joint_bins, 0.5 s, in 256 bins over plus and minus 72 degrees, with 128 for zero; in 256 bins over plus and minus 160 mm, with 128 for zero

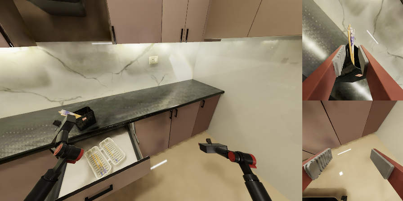R joints 112 -77 -86 -76 17 53 -9, 605 -404 -131, 73 0 -69, 0 -100 1, 70. L joints -92 -78 106 -119 55 66 -101, 582 576 154, 80 59 -12, 49 -53 69, 22. Torso joints 497. Base. Camera 100 1 579, 86 3 -51, 2 -100 -2

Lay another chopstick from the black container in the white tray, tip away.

128 128 128 128 128 128 128 255 126 134 117 141 125 111 116 82 128 128 128 128
